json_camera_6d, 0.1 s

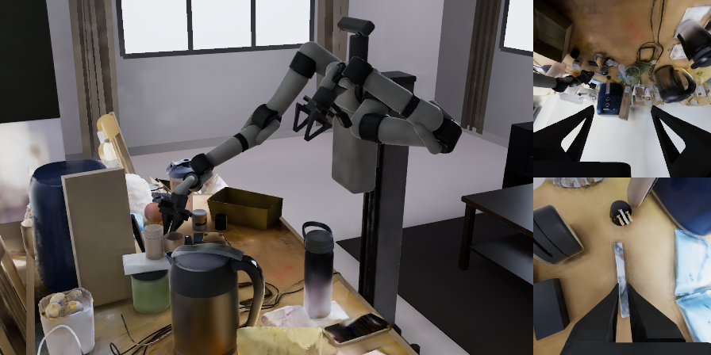R -314 183 1905, -26 94 -22, -96 -23 16, 13. L 99 -125 1653, -53 84 14, 29 34 -90, 89. Camera 845, 0 -94 -34
{"right": {"position": [-0.314, 0.183, 1.905], "rotation": [-0.096, -0.249, -0.964, -0.960, -0.233, 0.156], "gripper": 0.013}, "left": {"position": [0.099, -0.125, 1.653], "rotation": [0.798, 0.434, 0.418, 0.286, 0.336, -0.897], "gripper": 0.089}}

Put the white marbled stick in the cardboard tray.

{"right": {"position": [-0.313, 0.165, 1.900], "rotation": [-0.098, -0.251, -0.963, -0.959, -0.234, 0.158], "gripper": 0.000}, "left": {"position": [0.099, -0.125, 1.653], "rotation": [0.798, 0.434, 0.418, 0.286, 0.336, -0.897], "gripper": 0.089}}
